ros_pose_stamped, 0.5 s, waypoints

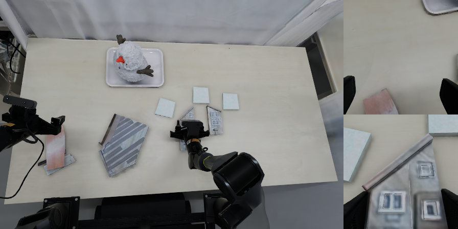R 339 -182 19, 73 2 -68, 2 -100 0, 71. L 323 323 189, 54 -15 -83, -25 -97 2, 91. Camera 154 -1 871, 25 -13 -96, -1 -99 13
right_pose: {position: {x: 0.3386, y: -0.1820, z: 0.0195}, orientation: {x: -0.917, y: -0.010, z: -0.398, w: 0.006}}
right_gripper: {position: 0.0710}
left_pose: {position: {x: 0.3229, y: 0.3227, z: 0.1888}, orientation: {x: 0.949, y: -0.118, z: 0.290, w: 0.045}}
left_gripper: {position: 0.0914}

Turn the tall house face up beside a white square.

right_pose: {position: {x: 0.3375, y: -0.1836, z: 0.0182}, orientation: {x: -0.915, y: -0.014, z: -0.403, w: 0.002}}
right_gripper: {position: 0.0297}
left_pose: {position: {x: 0.3257, y: 0.3266, z: 0.1920}, orientation: {x: 0.947, y: -0.113, z: 0.297, w: 0.038}}
left_gripper: {position: 0.0924}
